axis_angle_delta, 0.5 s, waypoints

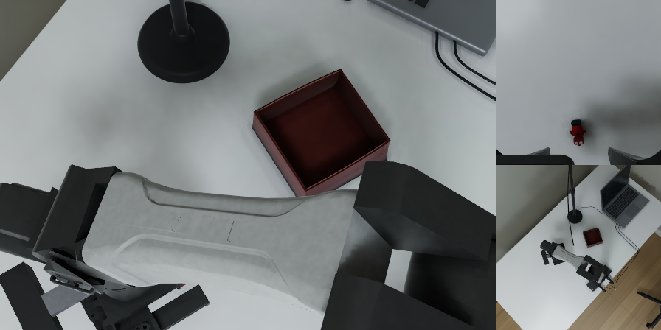R 290 36 58, 0 0 -100, 89 -46 0, 74. Camera 149 127 758, 18 -30 -94, -86 -51 0

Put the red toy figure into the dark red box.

position: -0.6 -0.4 -3.3; rotation: -0.05 0.28 0.96 6.2
